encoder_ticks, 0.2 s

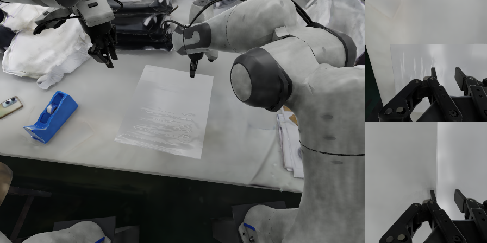R joints 16 53 -4 -76 5 129 -64, 714 -134 16, -2 0 -100, -96 27 2, 37. L joints -37 1 24 -118 -1 118 93, 538 185 272, -1 0 -100, 96 -27 -1, 36. Camera 71 2 695, 46 -7 -88, -8 -100 4
2233,2654,2001,1181,2100,3520,1315,37,1628,2060,2323,706,2037,3389,3101,36

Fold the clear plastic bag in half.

2236,2656,1999,1178,2098,3530,1318,0,1628,2060,2323,706,2037,3389,3101,37
